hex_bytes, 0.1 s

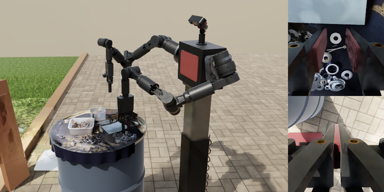R -260 740 2153, -1 100 -1, -34 0 94, 0. L -111 822 1653, -1 100 1, 84 0 55, 26. Camera 838, 0 34 94, 100 0 0

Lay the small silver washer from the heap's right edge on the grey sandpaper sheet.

800800800800800800FFF80480B7FA7FB801810C2A
